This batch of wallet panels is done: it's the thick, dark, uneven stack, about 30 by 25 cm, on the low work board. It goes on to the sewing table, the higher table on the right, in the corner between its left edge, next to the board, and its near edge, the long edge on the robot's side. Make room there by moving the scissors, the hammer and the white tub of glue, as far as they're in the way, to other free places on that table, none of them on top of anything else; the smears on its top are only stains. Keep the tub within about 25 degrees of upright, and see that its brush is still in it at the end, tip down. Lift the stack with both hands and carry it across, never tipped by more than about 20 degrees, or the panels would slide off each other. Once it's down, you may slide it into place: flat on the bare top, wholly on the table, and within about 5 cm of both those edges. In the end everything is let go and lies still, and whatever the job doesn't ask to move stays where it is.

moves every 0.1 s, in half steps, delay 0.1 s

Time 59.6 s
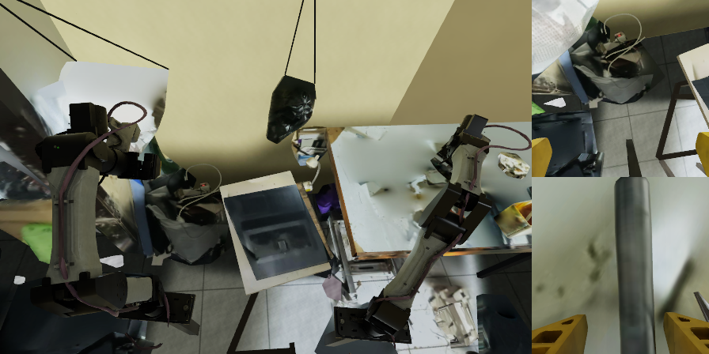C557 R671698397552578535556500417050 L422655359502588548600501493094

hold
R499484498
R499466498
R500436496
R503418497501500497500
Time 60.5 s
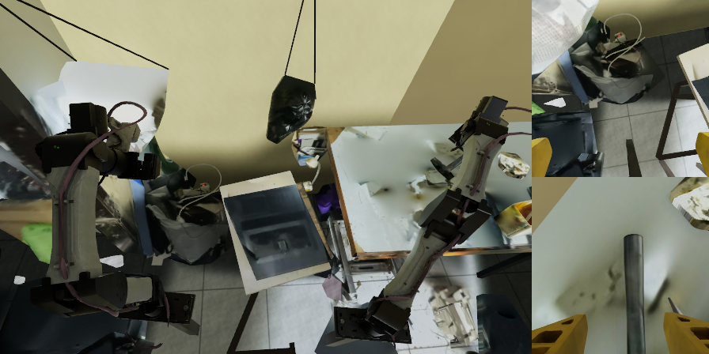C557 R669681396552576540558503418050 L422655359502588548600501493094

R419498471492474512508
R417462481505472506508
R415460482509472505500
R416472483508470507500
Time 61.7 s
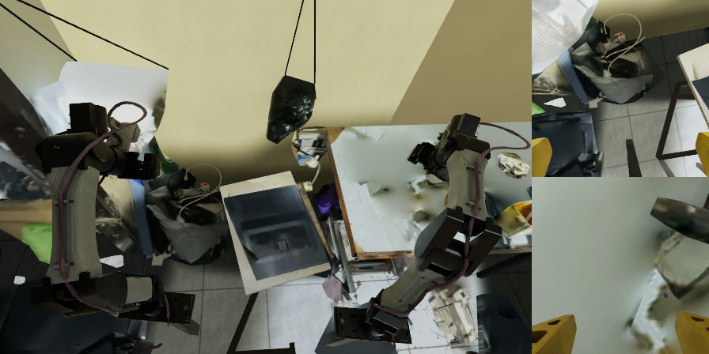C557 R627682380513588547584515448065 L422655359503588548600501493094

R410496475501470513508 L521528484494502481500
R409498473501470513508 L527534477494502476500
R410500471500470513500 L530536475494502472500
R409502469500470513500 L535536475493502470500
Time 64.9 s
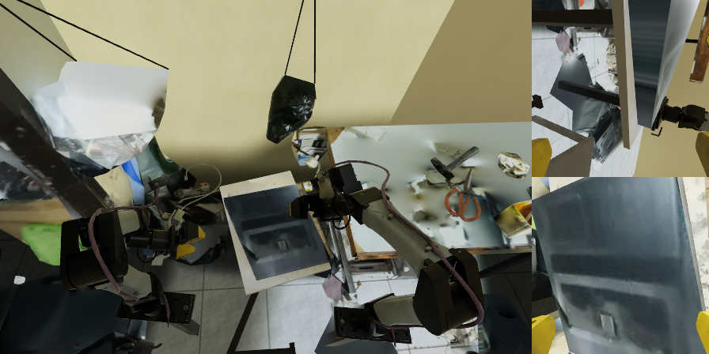C557 R535702350446580525584551518094 L455719333588547509546412510094

R506530519 L513508500502500486500
R506528519 L514504496500500487500
R508528518 L513504494500500487500
R509532516 L515506493498500486500
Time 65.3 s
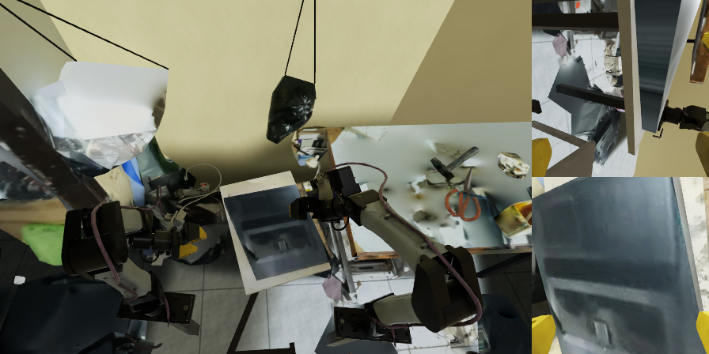C557 R535704351446580527584551518094 L455721334589545510544411508094

R508536514 L514508492495500485500
R508534512 L514506492496500486500
R506528513 L514500492497500488500
R505520511 L511494491499500487500
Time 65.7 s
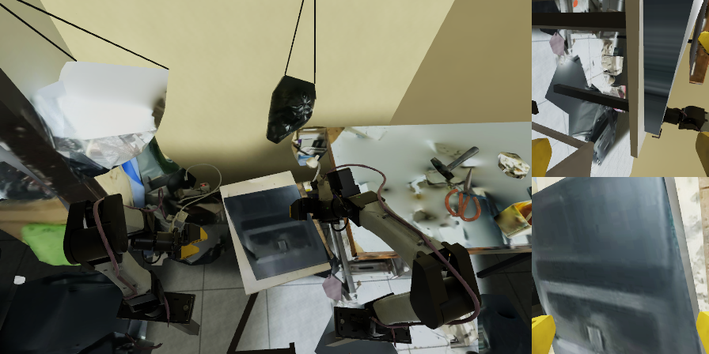C557 R536707352446580527584551517094 L456724334590543510542410509094

R505516511 L511490491497500488500
R506516508 L510490489495500489500
R506518508 L508490490495500489500
R505518506 L508490490495500489500
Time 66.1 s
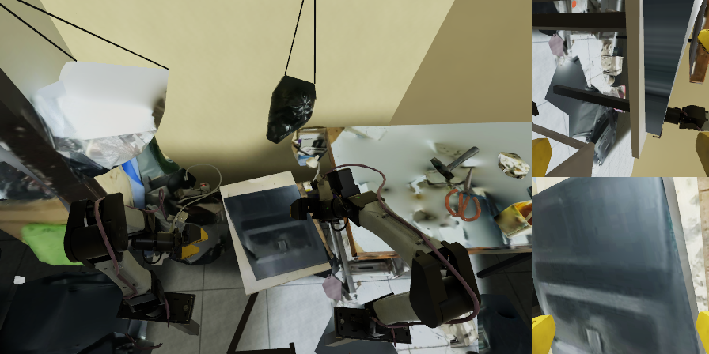C557 R536707352446580527584551517094 L456724334590543510542410508094

R505518506 L508490490495500489500
R505518506 L509488491496500491500
R505518506 L509488491496500491500
R505518506 L509488491495500489500
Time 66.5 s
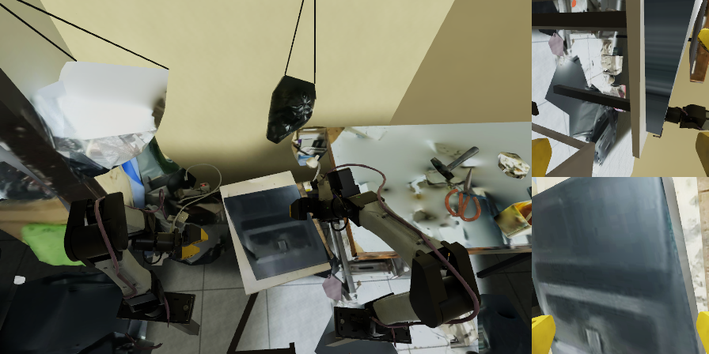C557 R536707353446580527584551517094 L456724334590543509542410508094

R504516505 L509488491495500489500
R504508505 L509488491496500491500
R502502504 L509488491496498491500
L509488491496498491500
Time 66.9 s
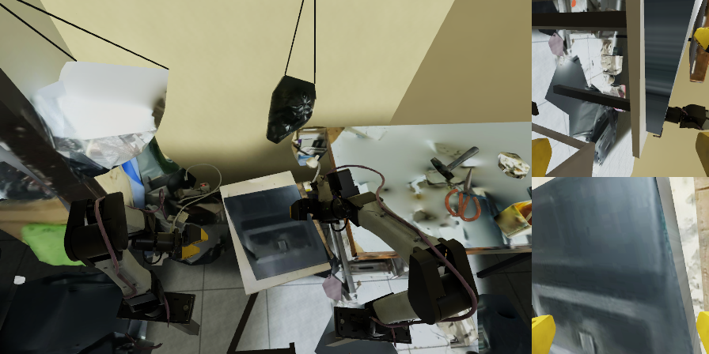C557 R537709353446580527584551517094 L456724334590542509542410507094

L509488491495500489500
L508486490493500490500
L508486490493500490500
L508486490493500490500
L509486491493500490500
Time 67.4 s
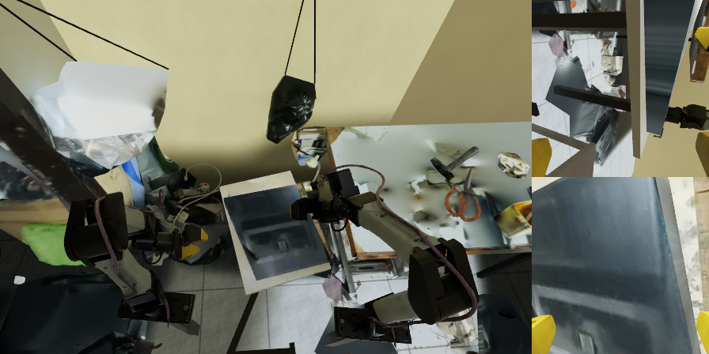C557 R537709353446580527584551518094 L456725334590542509542410507094

L509486491493498490500
L509486491493498490500
L509486491493498490500
L509486491493498490500
L509486491493498490500
L508488490494500492500
L507492490495500494500
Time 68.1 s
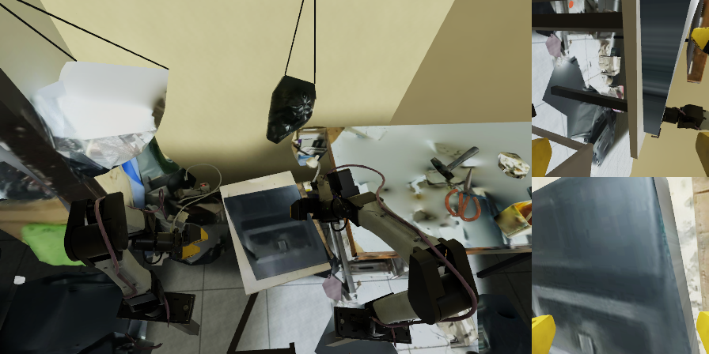C557 R537709353447580528585550518094 L457724334591541510540409508094

L505496491
L503498492
L503498492
L502498495
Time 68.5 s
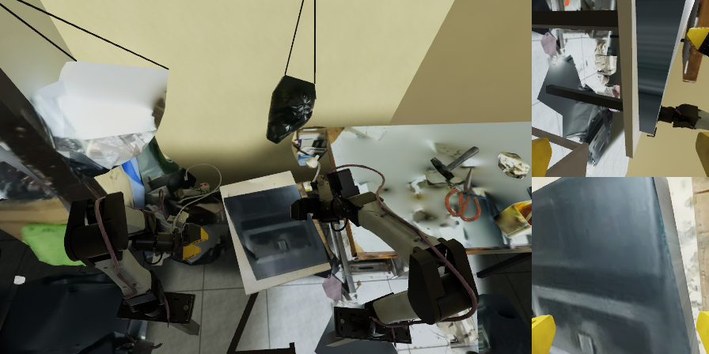C557 R537709353447580528585550518094 L457723334591539510538408509094

L502498495
R499518503 L502498495
R500534504 L502498495
R493550503499498503500 L502498495
R488556503 L502500495
R469530499502494510500
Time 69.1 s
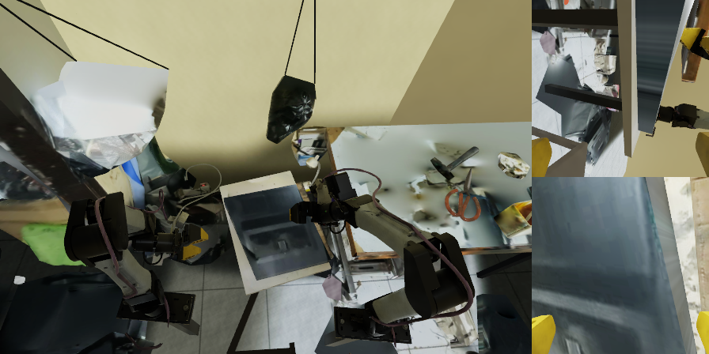C557 R537716352447581525585550516094 L457723333592539509538408509094

R452506491501490517500
R438484484501488522500
R432480476497488523500
R421480472497488523500
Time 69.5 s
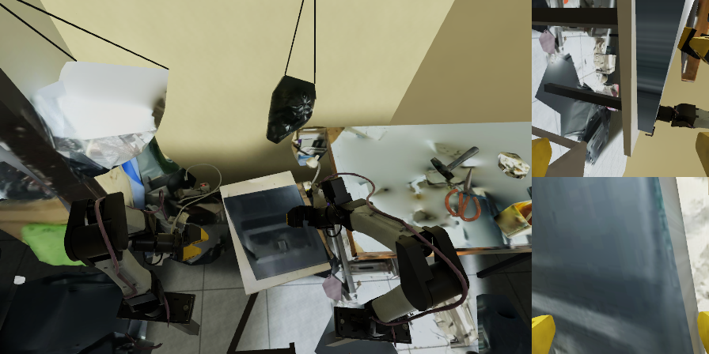C557 R535720352446581524584551517094 L457723333592539509538408510094

R405476464498486525500
R392474457496484530500
R394470456494484536500
R398466459492486541500
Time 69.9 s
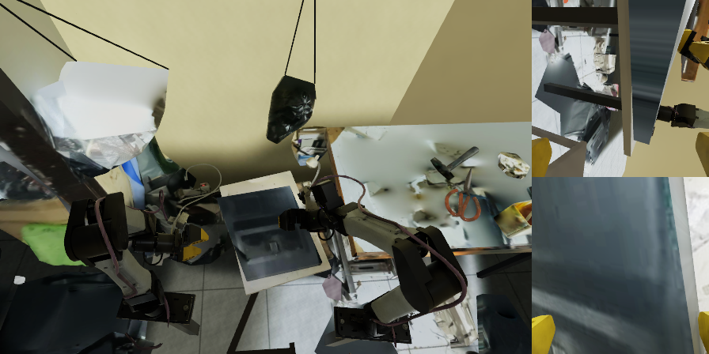C557 R527720349444580524583552520094 L457723333592539509538408510094

R400462460489486544500
R394460456489482549500
R391456453490480551500
R406456457490480546500
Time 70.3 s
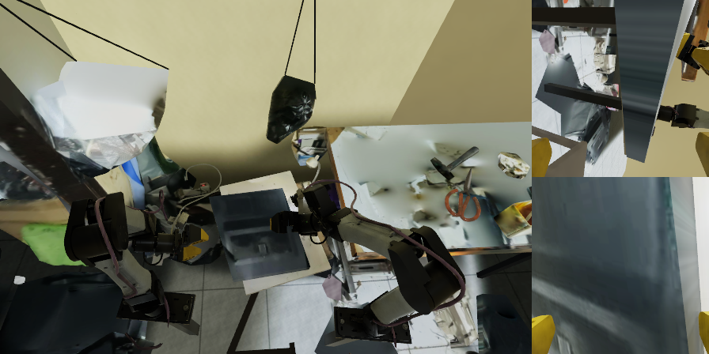C557 R519719346437574524578560518094 L457723333592539509538408509094

R411454459492478545500
R417454463493480543500
R419452467495480542500
R422452468496480539500
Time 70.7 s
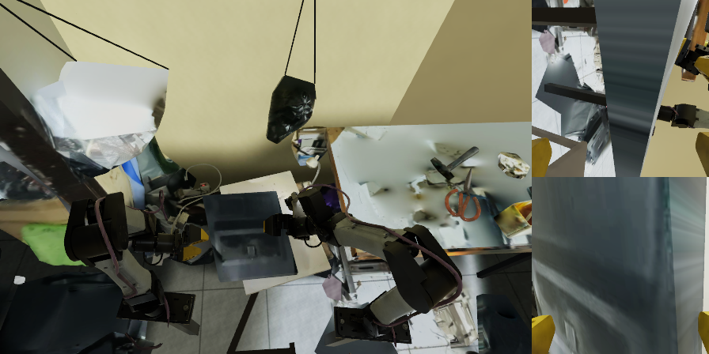C557 R514719344431569521572567517094 L457723333592539509538408509094

R426452468498478538500
R431450470500480538500
R433450473501480535500
R433450473501480535500
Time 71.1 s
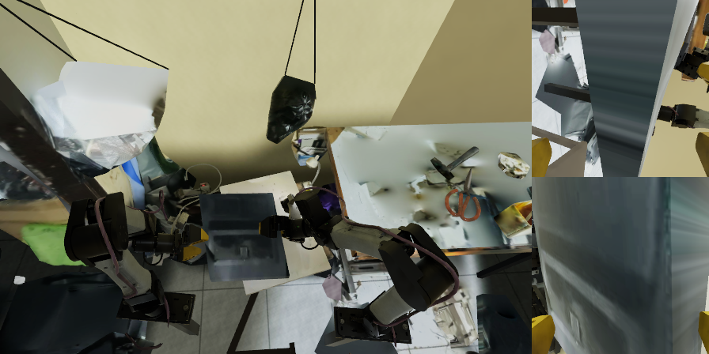C557 R509719342426565518567572516094 L457723333592539509538408509094

R436450474502480534500
R443450476503480531500
R449450479504482529500
R452452482503482527500
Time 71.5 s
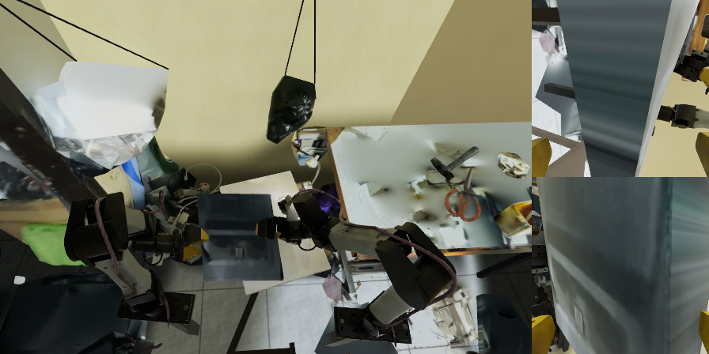C557 R507718341424563517565575516094 L457723333592539509538408509094

R456452485504482524500
R456452485504482524500
R457452487506482524500
R457452487506484524500
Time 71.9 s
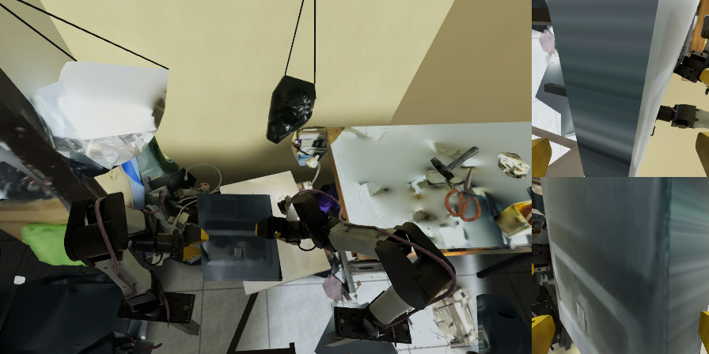C557 R506718340423562516564575516094 L457723333592539509538408509094

R457452487506484524500
R457452487506484524500
R458452486506484524500
R458452486506484524500
R459452488506484524500
R458454486506484524500
R458454486506484524500
R459452488506484524500
R459452488506484524500
R459454488506484524500
R459454488506484524500
R459454488506484524500
R459454488506484524500
R459452488506484524500
R460454490507484521500
R467458495509488520500
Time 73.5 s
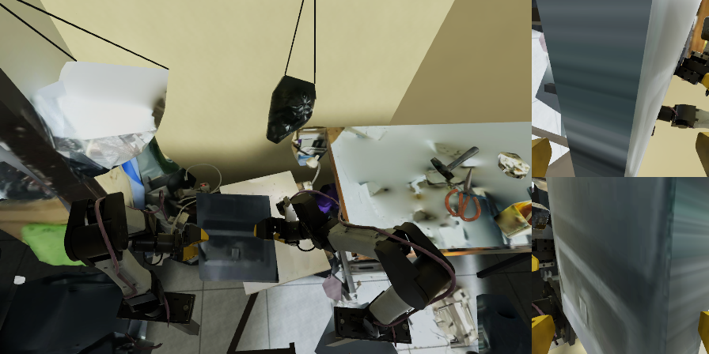C557 R505717339421560513562577516094 L457723333592539509538408509094

R475462503509492516500
R479464507509494516500
R479466507508494514500
R482468508508494514500
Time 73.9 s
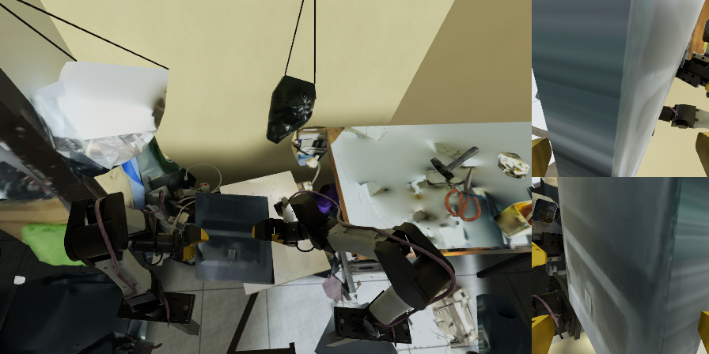C557 R503716338420558511559579518094 L457723333592539509538408509094

R482468508510496513500
R482470508510496513500
R483470510509496511500
R483470510509496511500
R483470510509496511500 L497502508501502497500
R483470510509496511500 L496506515503504497500
